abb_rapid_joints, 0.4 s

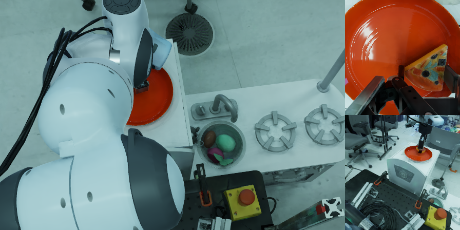R joints 29 26 -28 -119 18 142 65, 587 15 25, 1 0 -100, 97 25 1, 58. Camera 98 -22 1068, 34 -4 -94, -11 -99 0
MoveAbsJ [29.4,25.9,-28.4,-119.5,17.6,141.7,65.4], vmax, fine, tool0;
g_MoveTo 58.3;

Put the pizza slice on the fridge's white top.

MoveAbsJ [24.3,27.6,-30.1,-108.1,16.0,131.1,56.4], vmax, fine, tool0;
g_MoveTo 18.7;
